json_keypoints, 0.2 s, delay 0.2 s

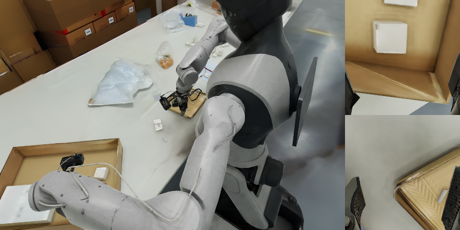R 297 -16 94, 7 11 -99, 86 -51 0, 69. L 311 566 167, 29 -24 -93, -64 -77 0, 79. Camera -95 609 874, 38 -55 -74, -82 -57 0
{"right": {"points": [288.5, -29.7, 212.7, 258.8, 6.7, 93.7, 335.3, -39.0, 93.9]}, "left": {"points": [276.1, 594.8, 277.9, 279.0, 527.9, 166.6, 342.4, 604.6, 166.6]}}

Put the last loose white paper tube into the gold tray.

{"right": {"points": [282.1, 25.1, 211.1, 249.6, 66.2, 94.1, 333.8, 34.1, 94.1]}, "left": {"points": [276.0, 595.0, 277.7, 278.8, 528.1, 166.4, 342.4, 604.8, 166.4]}}
